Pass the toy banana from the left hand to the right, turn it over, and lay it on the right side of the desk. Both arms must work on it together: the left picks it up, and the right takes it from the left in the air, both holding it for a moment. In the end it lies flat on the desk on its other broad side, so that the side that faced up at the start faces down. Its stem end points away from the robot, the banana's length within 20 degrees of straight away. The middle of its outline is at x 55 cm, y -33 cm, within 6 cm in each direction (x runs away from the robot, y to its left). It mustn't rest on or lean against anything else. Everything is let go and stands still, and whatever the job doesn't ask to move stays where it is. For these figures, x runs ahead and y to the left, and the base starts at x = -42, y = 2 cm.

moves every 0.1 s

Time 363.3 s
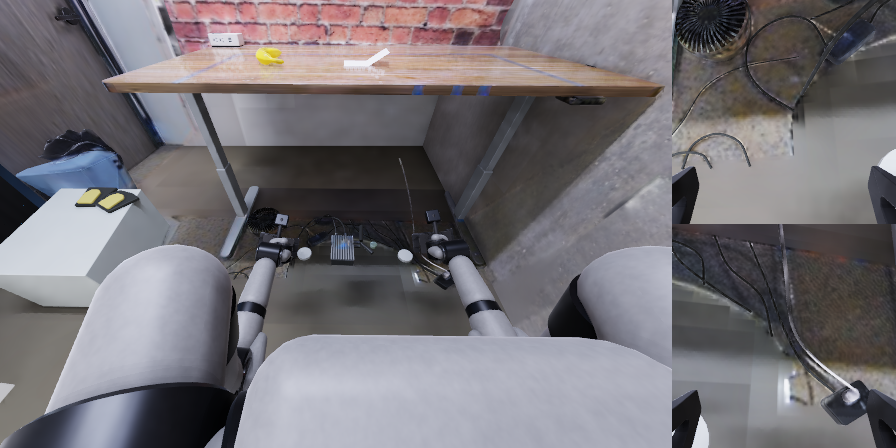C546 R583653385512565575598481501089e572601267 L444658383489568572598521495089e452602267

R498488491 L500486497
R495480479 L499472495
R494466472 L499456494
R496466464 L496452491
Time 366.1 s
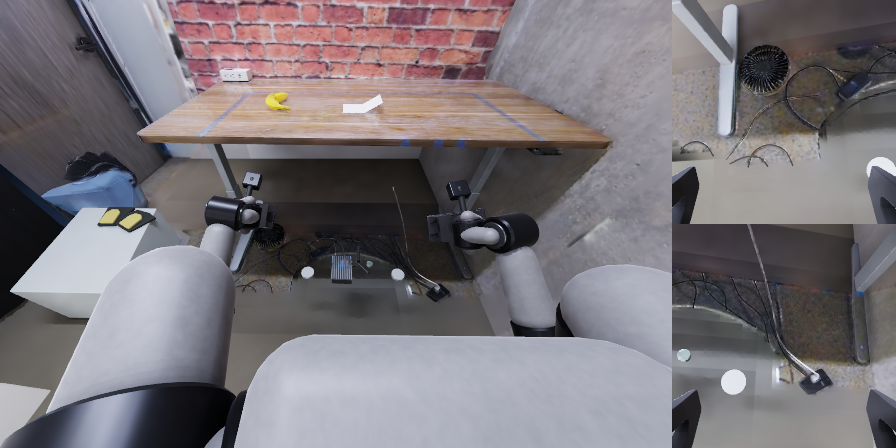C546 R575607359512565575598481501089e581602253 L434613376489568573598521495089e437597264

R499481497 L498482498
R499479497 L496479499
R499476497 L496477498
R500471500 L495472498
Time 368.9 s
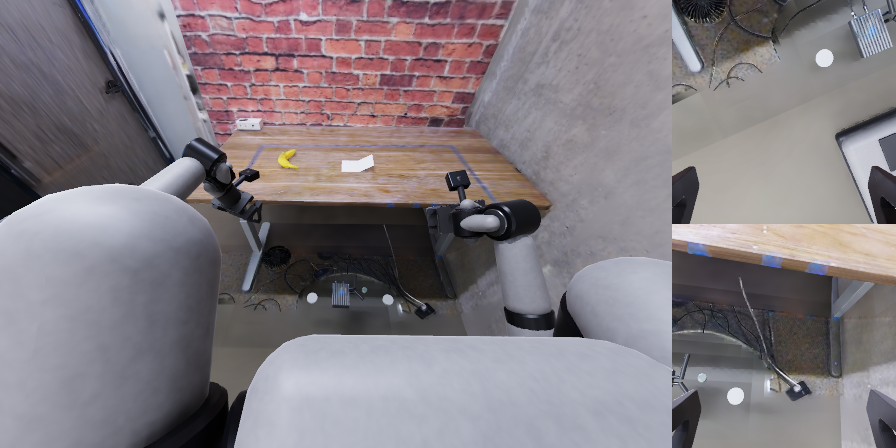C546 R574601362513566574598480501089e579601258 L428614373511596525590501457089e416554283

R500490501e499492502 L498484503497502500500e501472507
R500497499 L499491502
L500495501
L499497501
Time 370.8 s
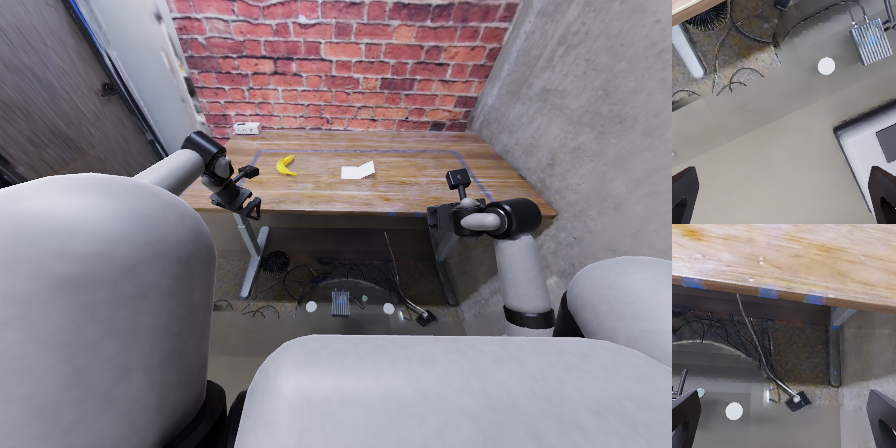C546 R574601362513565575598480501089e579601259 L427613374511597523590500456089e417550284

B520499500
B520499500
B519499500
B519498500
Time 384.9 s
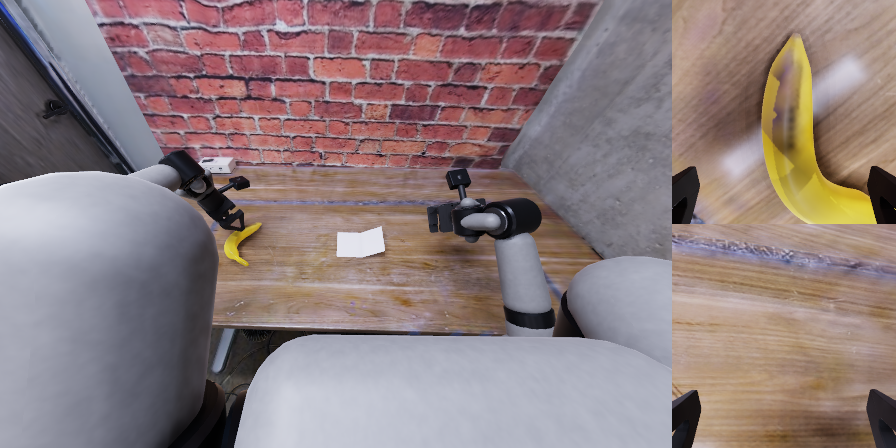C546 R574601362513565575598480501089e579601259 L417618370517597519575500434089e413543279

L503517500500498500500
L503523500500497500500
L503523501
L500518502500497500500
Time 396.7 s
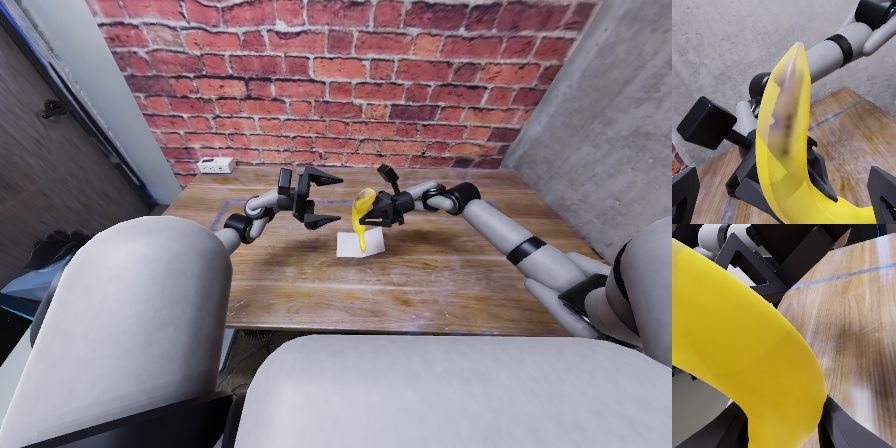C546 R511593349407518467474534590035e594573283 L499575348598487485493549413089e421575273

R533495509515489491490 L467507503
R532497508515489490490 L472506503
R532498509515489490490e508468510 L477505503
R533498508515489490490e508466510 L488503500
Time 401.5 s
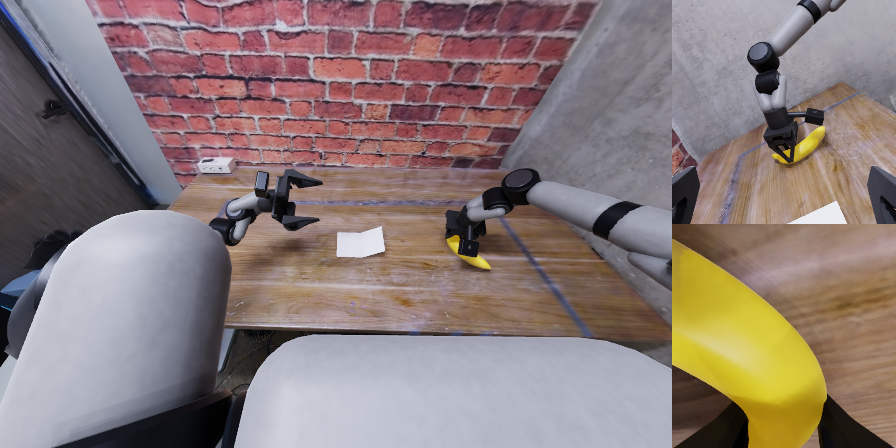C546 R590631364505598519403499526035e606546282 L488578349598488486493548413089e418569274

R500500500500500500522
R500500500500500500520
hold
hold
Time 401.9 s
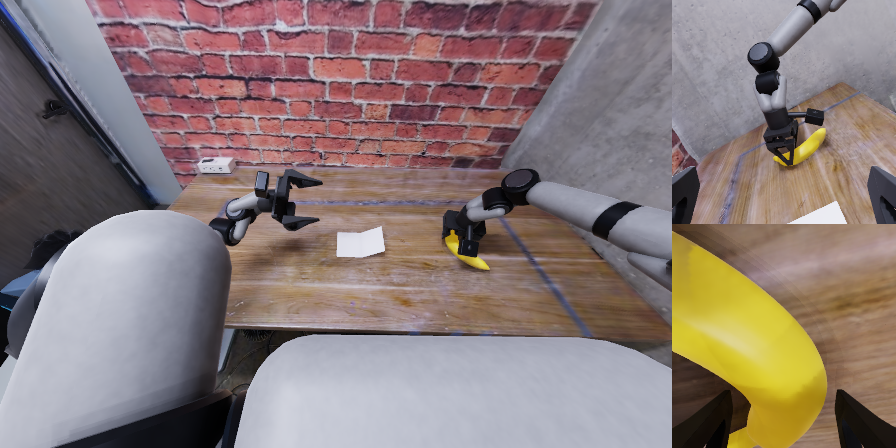C546 R590631364505598519403499526055e606546282 L488578349598488486493548413089e418569274

hold
hold
R499487498500500500535
R498475496500500500535
R500461492500500500522
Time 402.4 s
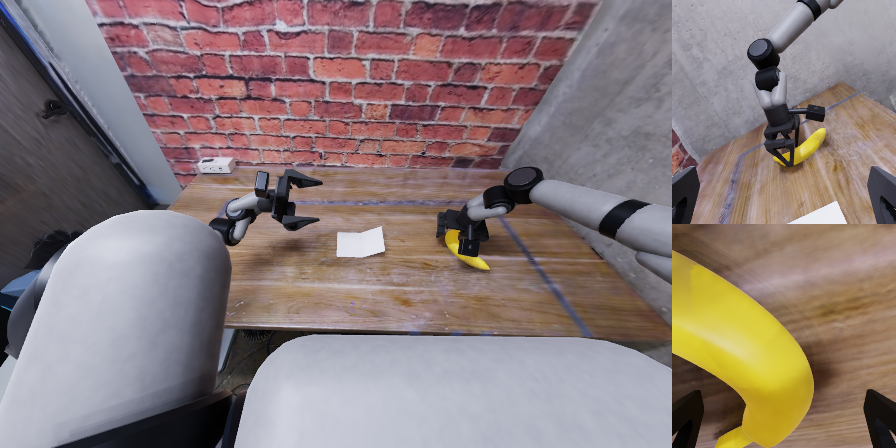C546 R589627362503598518403498526088e607543280 L488578349598488486493548413089e418569274

R504451494
R505454495
R504464494
R501482494
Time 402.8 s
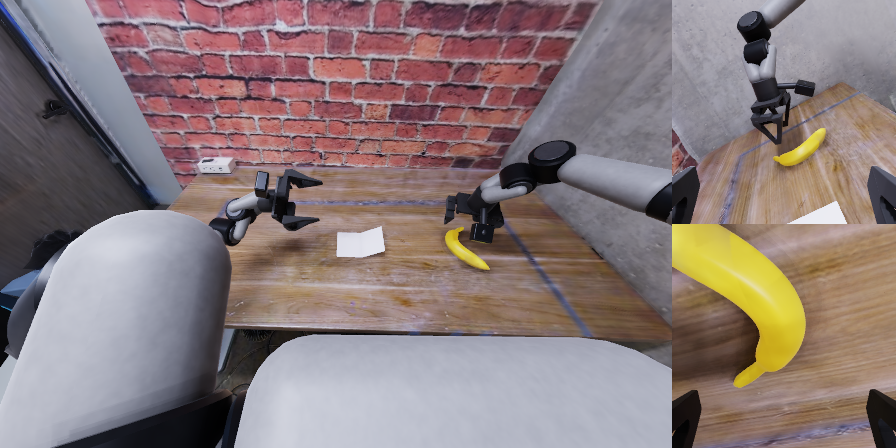C546 R589612361503598520404498527089e610534277 L488578349598488486493548413089e418569274

R502493495
R501498496
R501498496
R501498496
R500498496
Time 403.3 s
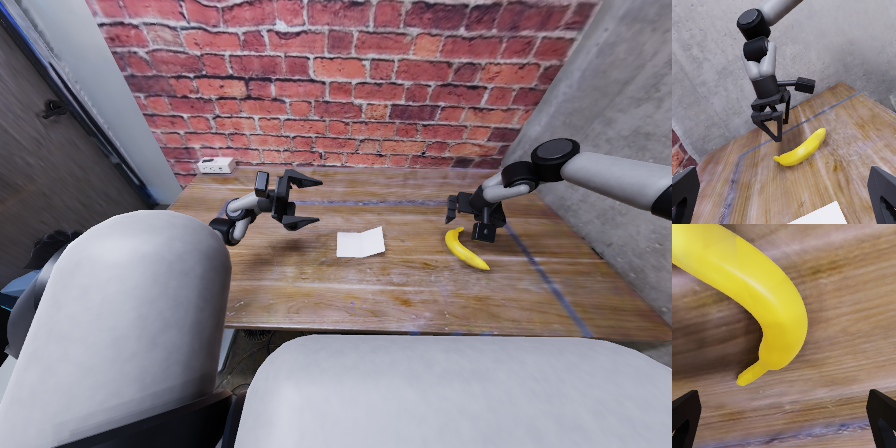C546 R589611360504598519404498526089e610533276 L488578349598488486493548413089e418569274

R500498498
R500498499
hold
hold
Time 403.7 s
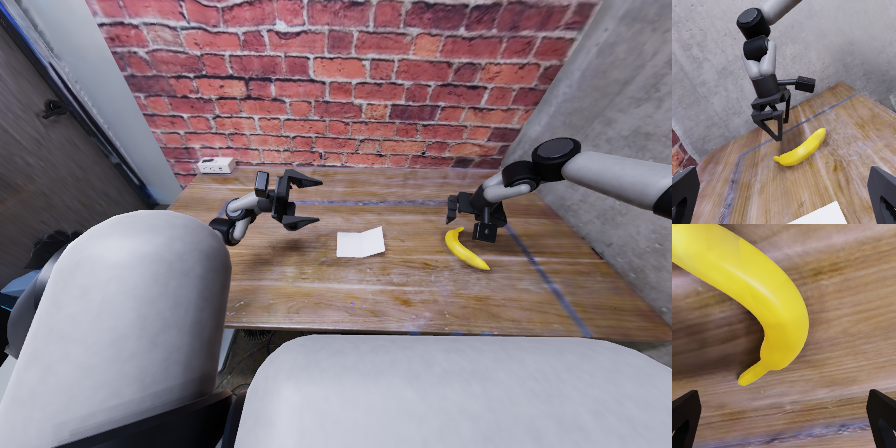C546 R590611360504598519404499526089e610533276 L488578349598488486493548413089e418569274

hold
hold
hold
hold
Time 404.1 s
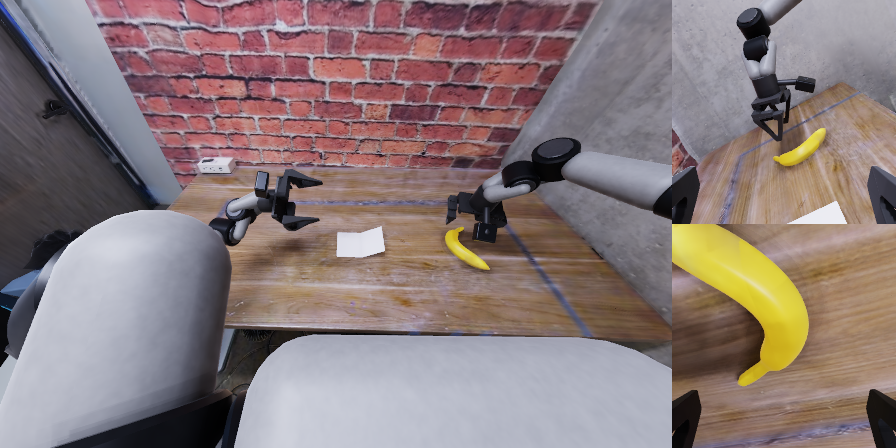C546 R589611360504598519403499526089e610533276 L488578349598488486493548413089e418569274

hold
hold
hold
hold
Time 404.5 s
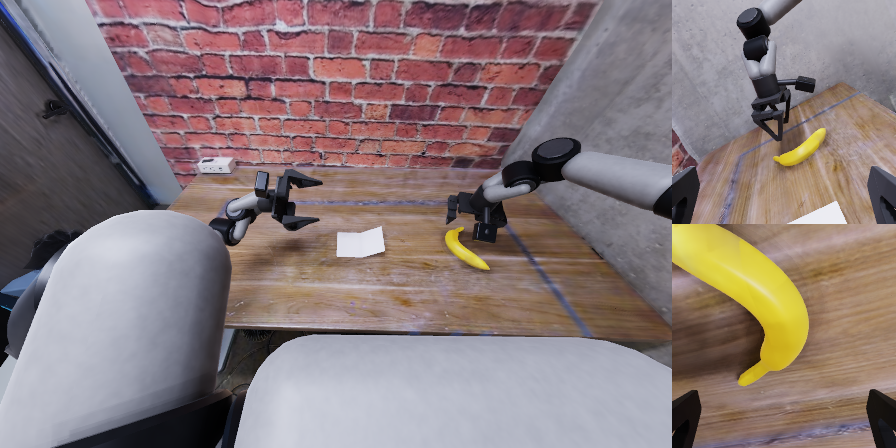C546 R590611360504598519403499526089e610533276 L488578349598488486493548413089e418569274

hold
hold
hold
hold
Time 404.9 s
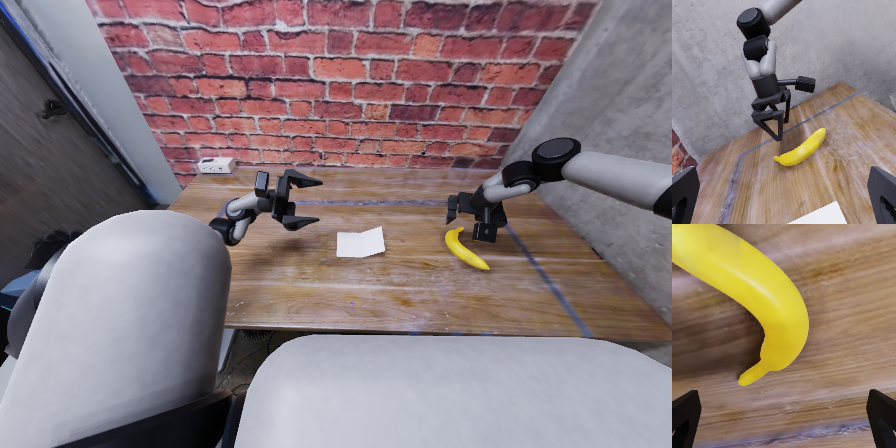C546 R590611360504598519403499526089e610533276 L488578349598488486493548413089e418569274

done
